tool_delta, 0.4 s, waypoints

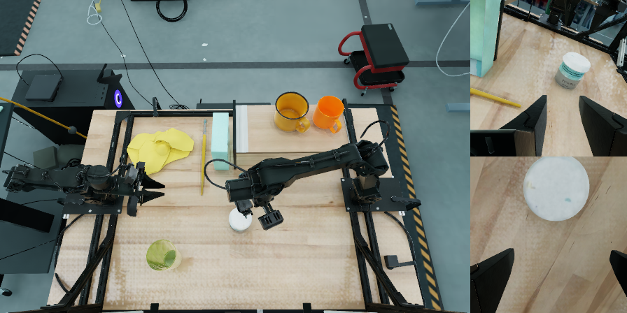R 60 861 229, -9 100 -3, -42 -1 91, 79. L -247 858 276, 95 30 -2, 9 -33 -94, 27. Camera 1012, -1 91 42, 100 1 0

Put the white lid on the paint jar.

done
